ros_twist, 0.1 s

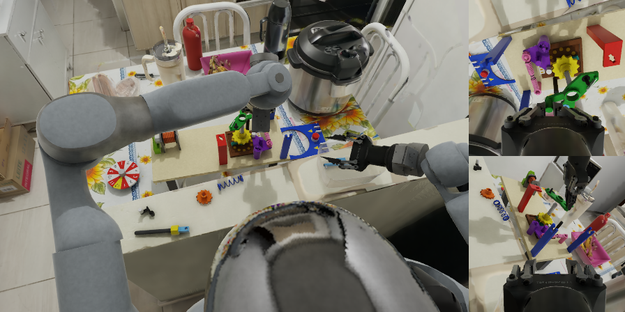R 401 -315 298, 66 53 -53, 75 -43 51, 52. L 562 -159 310, 46 -13 -88, 27 96 0, 14. Camera 4 48 1019, 51 -13 -85, -25 -97 0

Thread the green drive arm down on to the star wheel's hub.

right_twist: {linear: {x: 0.000, y: 0.000, z: 0.000}, angular: {x: 0.00, y: 0.00, z: 0.00}}
right_gripper: {position: 0.052}
left_twist: {linear: {x: 0.002, y: 0.001, z: -0.024}, angular: {x: 0.00, y: 0.00, z: 0.00}}
left_gripper: {position: 0.000}
